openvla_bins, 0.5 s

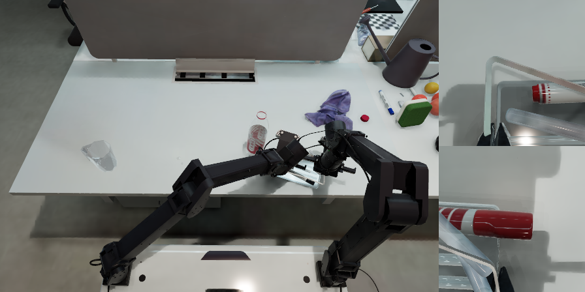R 357 94 924, 6 44 90, 94 28 -20, 2. L 224 40 963, 24 -12 96, 93 32 -19, 2. Camera 841, 1 -56 -83

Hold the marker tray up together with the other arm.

128 132 134 128 128 128 0 128 132 134 128 128 128 0
